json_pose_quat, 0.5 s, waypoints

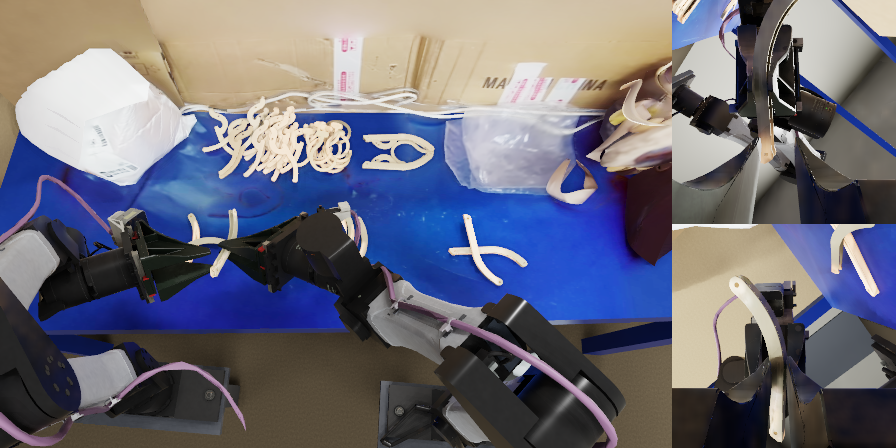R 204 122 122, 36 85 -39, -63 -9 -77, 10. L 174 150 155, 45 -87 -21, 60 12 79, 25. Camera 11 -41 815, 33 2 -94, 8 -100 1
{"right": {"position": [0.204, 0.122, 0.122], "rotation": [0.550, -0.736, 0.393, 0.046], "gripper": 0.010}, "left": {"position": [0.174, 0.150, 0.155], "rotation": [0.627, 0.660, 0.411, -0.047], "gripper": 0.025}}

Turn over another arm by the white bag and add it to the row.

{"right": {"position": [0.217, 0.068, 0.110], "rotation": [0.412, -0.819, 0.393, -0.072], "gripper": 0.000}, "left": {"position": [0.187, 0.184, 0.143], "rotation": [0.585, 0.766, 0.263, 0.047], "gripper": 0.024}}
